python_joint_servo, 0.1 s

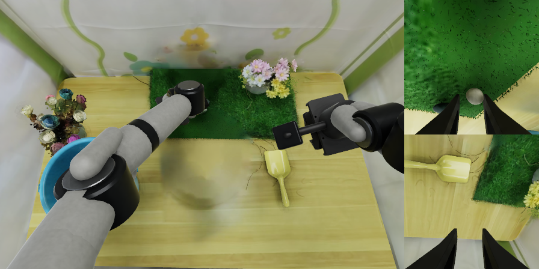R joints -84 63 -90 -118 2 30 -54, 391 -191 241, 15 0 -99, 96 25 14, 26. L joints -50 2 -68 -40 -8 57 -59, 494 150 27, -12 22 -97, -91 -42 2, 25. Camera 219 35 731, 33 2 -95, 1 -100 -2
right.servo_j([-1.464, 1.098, -1.573, -2.056, 0.041, 0.523, -0.940])
right.gripper.move(0.026)
left.servo_j([-0.878, 0.027, -1.186, -0.700, -0.148, 0.989, -1.028])
left.gripper.move(0.025)

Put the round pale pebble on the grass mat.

left.servo_j([-0.878, 0.026, -1.186, -0.699, -0.149, 0.987, -1.028])
left.gripper.move(0.026)
